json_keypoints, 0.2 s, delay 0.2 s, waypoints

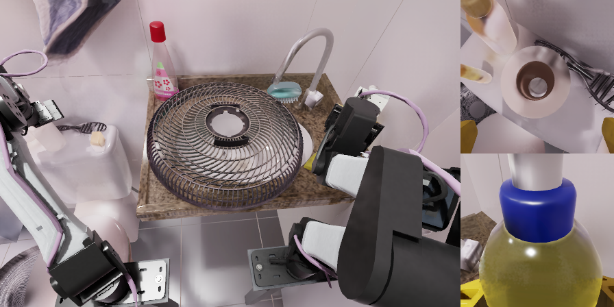R 287 -381 150, 70 -67 -22, -69 -72 1, 58. L 474 501 -13, 47 31 -82, 55 -83 0, 94. Camera -87 0 553, 58 -11 -81, -11 -99 6
{"right": {"points": [202.3, -300.7, 176.9, 313.7, -353.2, 149.5, 260.0, -409.7, 150.3]}, "left": {"points": [417.5, 463.4, 85.9, 505.7, 453.2, -13.2, 442.6, 548.7, -12.9]}}

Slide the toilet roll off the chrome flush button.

{"right": {"points": [204.4, -301.2, 191.6, 328.0, -343.2, 178.3, 255.4, -421.1, 175.7]}, "left": {"points": [443.6, 481.3, 46.6, 530.5, 471.5, -53.4, 466.7, 566.4, -52.8]}}
